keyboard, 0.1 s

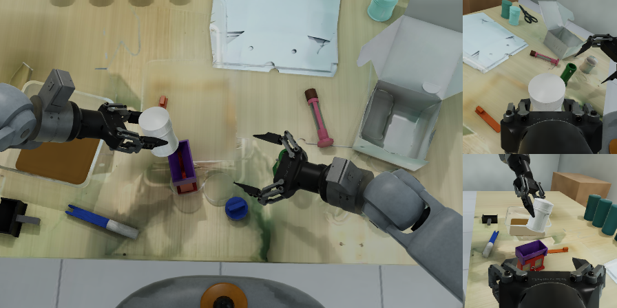R 25 1074 353, -81 46 38, 37 -10 92, 94. L -138 1070 407, 76 64 14, 42 -31 -86, 57. Camera 1251, 0 95 32, 100 0 0

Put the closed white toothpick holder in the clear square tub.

R> a7 f4 w2 q2 l1 L> a16 f2 w4 i1 x41
